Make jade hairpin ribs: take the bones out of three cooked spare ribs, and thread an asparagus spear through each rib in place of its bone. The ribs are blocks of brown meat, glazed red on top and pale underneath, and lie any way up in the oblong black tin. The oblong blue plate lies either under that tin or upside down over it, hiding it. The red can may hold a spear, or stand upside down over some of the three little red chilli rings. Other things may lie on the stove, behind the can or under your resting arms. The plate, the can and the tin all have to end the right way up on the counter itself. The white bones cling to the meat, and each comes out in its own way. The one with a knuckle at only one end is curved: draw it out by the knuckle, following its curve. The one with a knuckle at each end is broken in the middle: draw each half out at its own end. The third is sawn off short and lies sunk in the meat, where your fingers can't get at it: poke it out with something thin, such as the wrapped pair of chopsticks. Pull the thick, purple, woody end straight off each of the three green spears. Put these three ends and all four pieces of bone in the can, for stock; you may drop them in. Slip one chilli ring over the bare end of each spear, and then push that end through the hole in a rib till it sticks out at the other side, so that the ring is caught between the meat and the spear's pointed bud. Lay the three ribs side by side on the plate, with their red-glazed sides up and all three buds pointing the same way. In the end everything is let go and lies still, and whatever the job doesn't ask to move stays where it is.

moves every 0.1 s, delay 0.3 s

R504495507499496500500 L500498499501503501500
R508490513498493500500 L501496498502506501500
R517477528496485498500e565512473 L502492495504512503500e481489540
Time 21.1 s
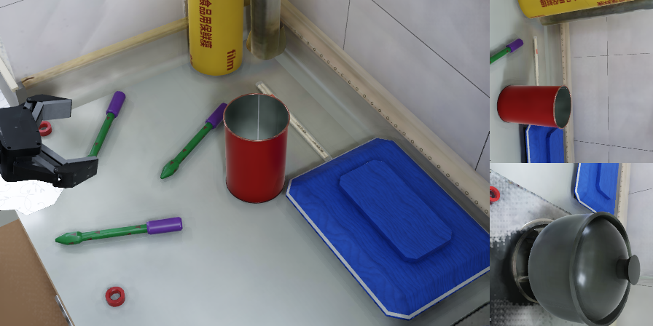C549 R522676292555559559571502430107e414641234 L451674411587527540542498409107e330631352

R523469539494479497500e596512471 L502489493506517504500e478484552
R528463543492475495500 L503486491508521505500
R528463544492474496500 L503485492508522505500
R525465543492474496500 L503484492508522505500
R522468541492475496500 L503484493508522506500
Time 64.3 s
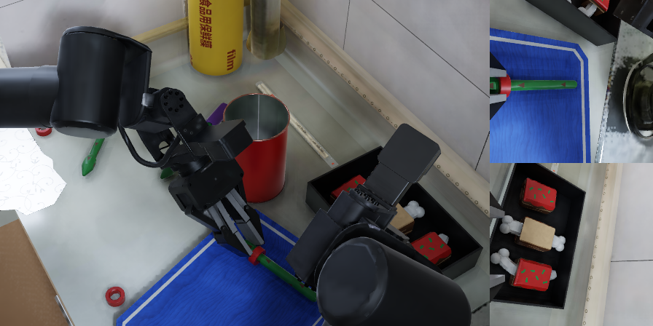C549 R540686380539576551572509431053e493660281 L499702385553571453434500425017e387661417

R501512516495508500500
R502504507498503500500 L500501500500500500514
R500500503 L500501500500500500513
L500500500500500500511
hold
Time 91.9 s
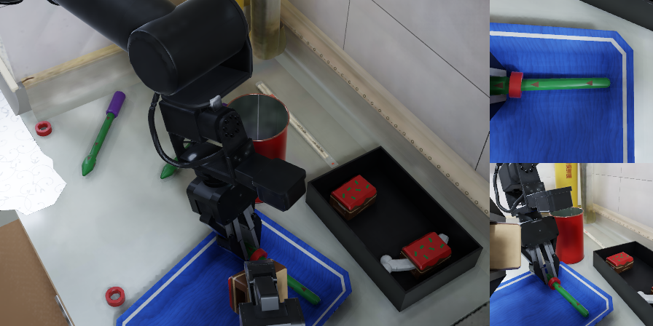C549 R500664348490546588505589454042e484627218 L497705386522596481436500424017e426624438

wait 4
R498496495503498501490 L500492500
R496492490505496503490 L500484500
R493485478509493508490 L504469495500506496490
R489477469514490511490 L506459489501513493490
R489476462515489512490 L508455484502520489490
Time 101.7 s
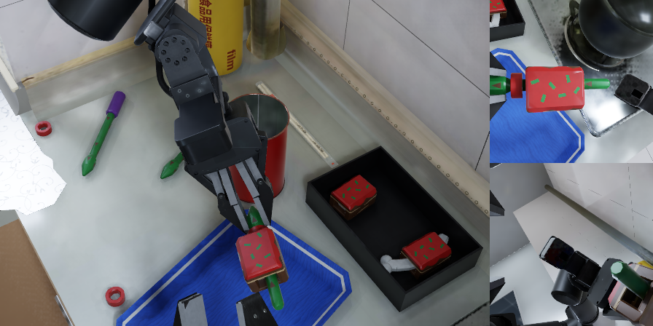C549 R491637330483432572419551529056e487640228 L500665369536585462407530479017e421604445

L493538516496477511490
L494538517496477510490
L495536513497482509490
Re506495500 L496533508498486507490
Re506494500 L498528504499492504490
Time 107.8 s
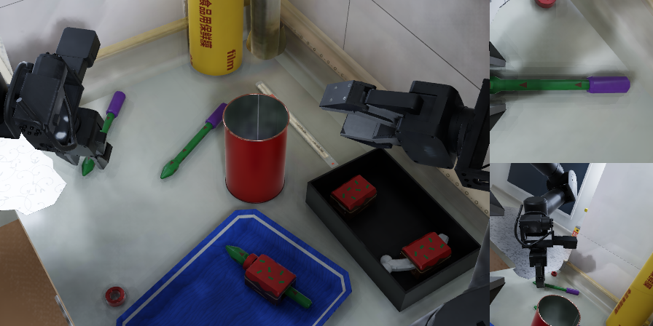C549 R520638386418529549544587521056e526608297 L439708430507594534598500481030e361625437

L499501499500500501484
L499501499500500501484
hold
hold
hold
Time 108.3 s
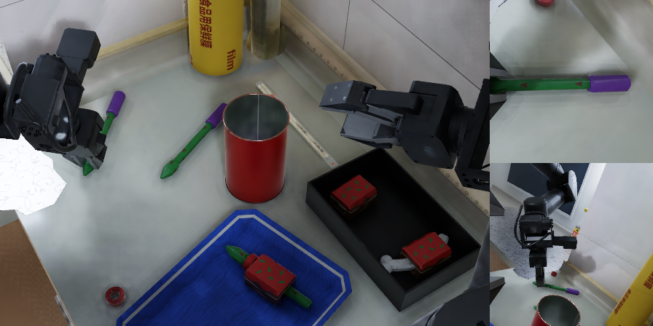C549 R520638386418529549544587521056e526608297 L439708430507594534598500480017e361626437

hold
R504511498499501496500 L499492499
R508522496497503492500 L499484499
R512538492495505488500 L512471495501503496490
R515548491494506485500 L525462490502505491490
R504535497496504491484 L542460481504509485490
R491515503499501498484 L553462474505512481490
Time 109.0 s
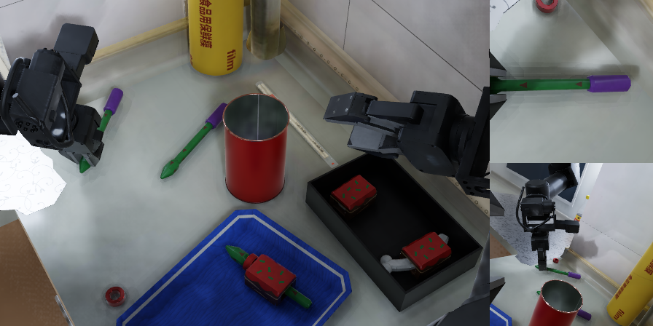C549 R523644385422538550552584517056e526609295 L439705429507594533598500479017e362624438

R491504504500500500488 L555466468505513480490
R496502501 L552469467506514481490
L546476465508515483490
Re502494499 L542480464510516484490
Re502493499 L536487462512517485490
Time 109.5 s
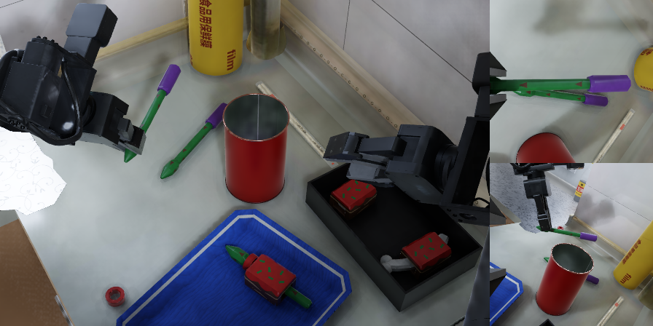C549 R524656385430549552562578510041e526613292 L459688419536586536590478463017e364630437

R503502499 L533490462514518486490
L532497456513517491490e514532476
L534499453512516494490e521536473
L534502452510514498490
L533504454509513501490
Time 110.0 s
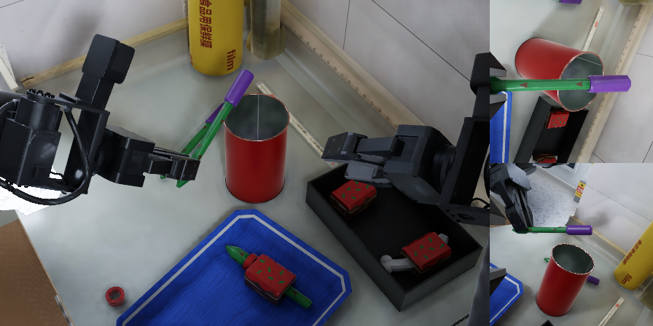C549 R524656385430548552561578510041e526612292 L481678397572561534562466430017e372646428

L525501466506509501490
L516500480504505500490e517514483
L508500492502502500490e505509488
L502500498
hold
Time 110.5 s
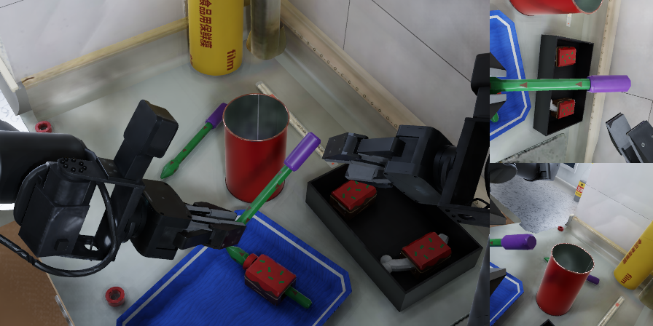C549 R524656385430549552561578510041e526612292 L494679376580554526544477413017e385660417

hold
hold
R493504503
R486508507
R478513512
R475516514
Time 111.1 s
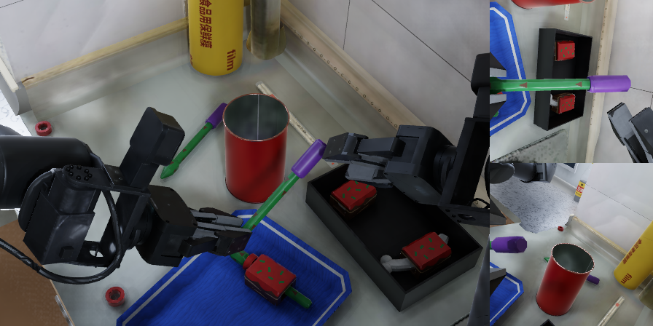C549 R524656385430549552562578510041e526612292 L496679375580554526543478413017e386662414

R481511510
R489506505
R496502502500500500460
R498501501500499500460
R499500500500499500472
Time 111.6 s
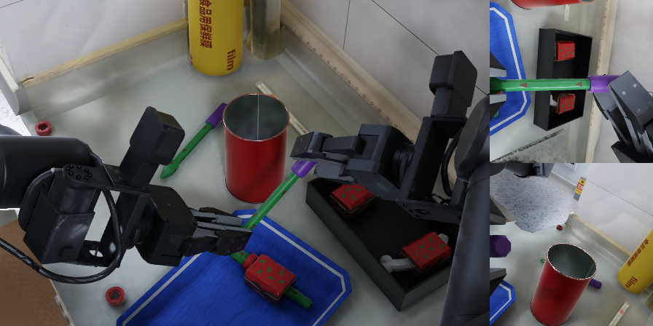C549 R515662390430549552562578510041e524617294 L496679375580554526543478413017e386662414

R499500500500500500482
R499500500500500500482
R499500500500500501482
hold
hold
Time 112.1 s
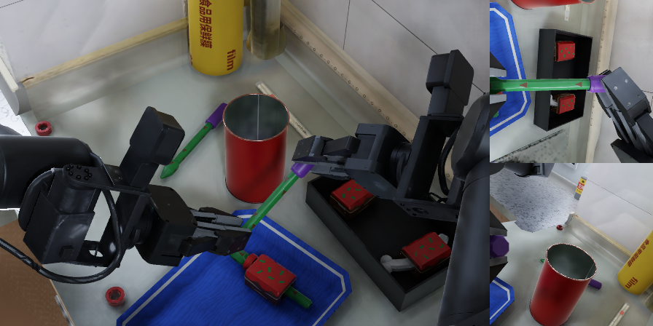C549 R515662391430549551562578510019e524617295 L496679375580554526544478413017e386662414

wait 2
R502498502
R505496504
R510491508
R514487511
R512489510
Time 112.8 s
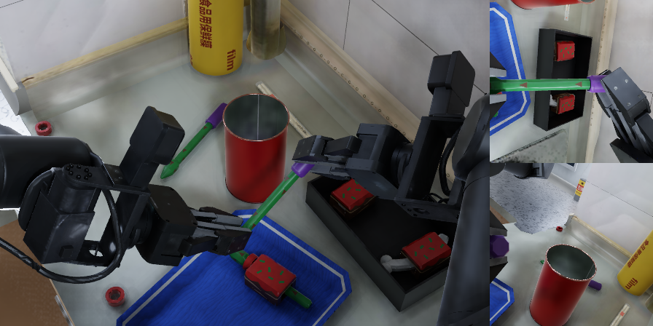C549 R515662391429548551561579510019e524616295 L496679375580554526544478413017e386662414

R508493506 Le496504493
R498500511500500495490 Le496504491
R490505518501500491490
R472512534502499483490
R463520547502499477490
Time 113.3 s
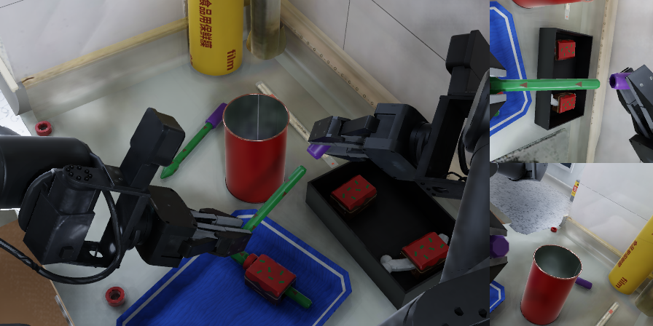C549 R520658395430549551562578510019e523613302 L496679374580554526543478413017e386662413

R455517551502498477490
R459517548502499478490
R470511534502499485490 Le497503493
R480507521501499491490 Le496504492
R494504509500500495490e497495507
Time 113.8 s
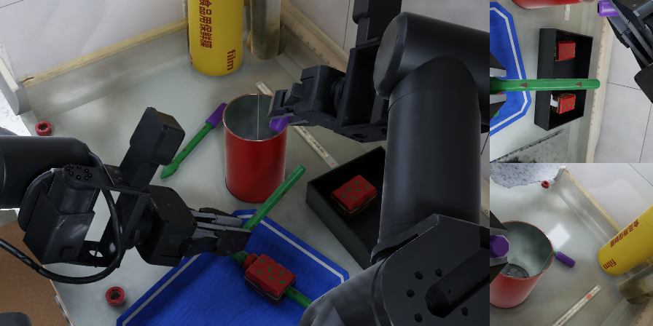C549 R507667415452571552586551510019e519616311 L496679375580554526543478413017e385663412

R497501503e501495502
R504501500
R504500500
R503500500
R503500500
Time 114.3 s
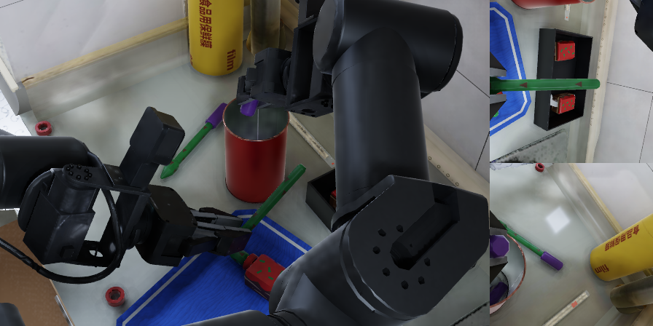C549 R499669423460575552591541512019e514617319 L496679375580554526543478413017e384664410

R502500500
R502499500
R502499500
R502499500
R502499500
R502499500
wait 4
R500500500500500500518 L504497504501503499490
R500500500500500500518 L508495508502505498490
R500500500500500500516 L517489522504511495490
R500500500500500500505 L525485529504516492490
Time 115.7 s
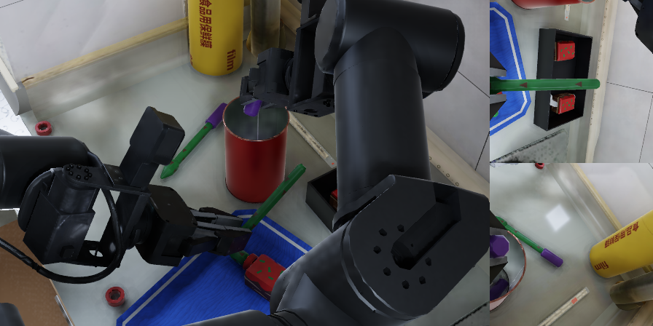C549 R500669423461576552591540511019e515617318 L496679375580554525542477412017e384663412

R504493496500500499500 L530481541506518491490
R508486492500500498500 L531481541507519490490
R518468485500501494500e515478485 L528482541507516491490e500476525
R525455478500501492500e519470480 L525485535505514493490
R531448473501501489506 L517489525504509495490
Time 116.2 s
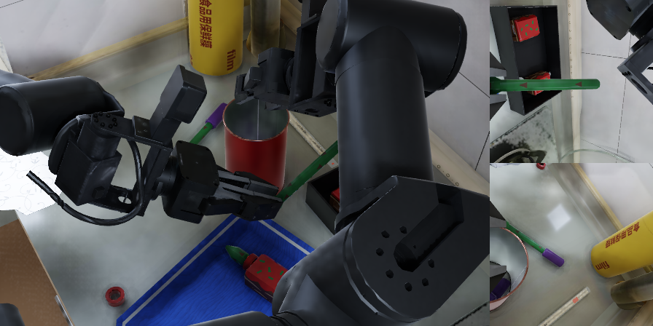C549 R501668422461576552591539511036e516615317 L507672384591542503513478403017e384654425

R529448471501501489506 L511493520503505497490
R519459467503500488505 L505497508
R511470464505499486500 L502498506
R495491455507498484500e516500445
R484505451510497482500e513508436
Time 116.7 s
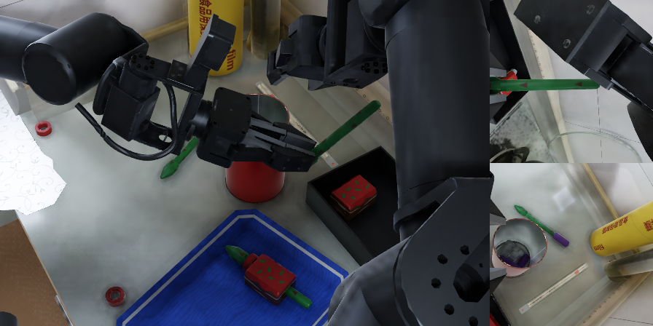C549 R512646409475581552597524509041e523605305 L517667395593533487492484402017e385646433

R474523448507495482500
R465531451506493484500
R458538460501489489500
R455543468496487491500
R453547479490485494500
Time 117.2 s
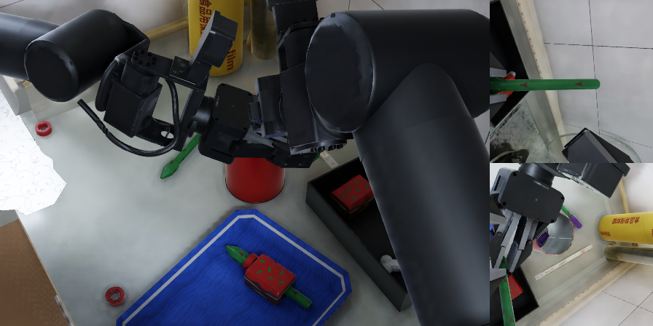C549 R507645387498578562599491514042e528607282 L517666396593533487492484402017e385646433

R449550485485483497500
R449551490483483497500
R451551491483483497500
R450551491483483498500e487502555
R450551491483483498500e482500557
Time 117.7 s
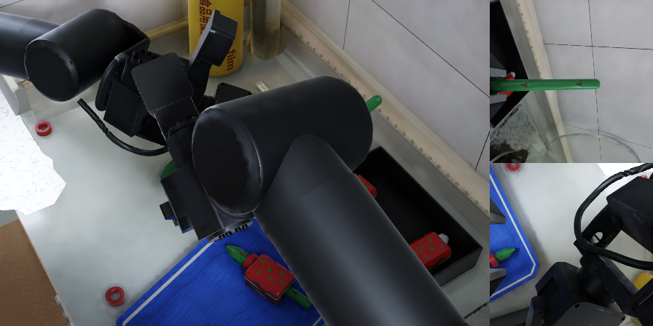C549 R484667375494586550590483540042e526615284 L517666396593533487492484402017e385645433

R458546491484484496500
R461542492486486497500
R473529495490490498500
R481519494493494499500e488490524
R492509498497498499500e496486513
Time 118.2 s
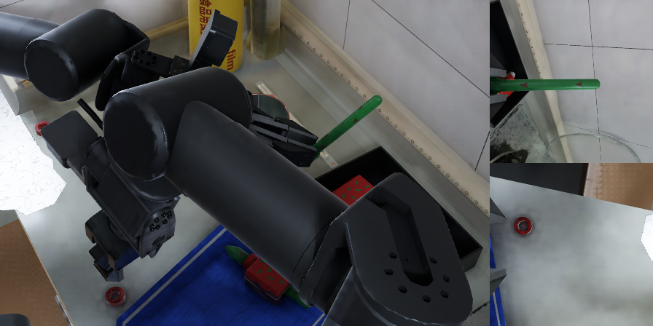C549 R461691372488597521574495567042e519617310 L517666396593533487492484402017e385645433

R501503499
R502501500
hold
hold
R501509502
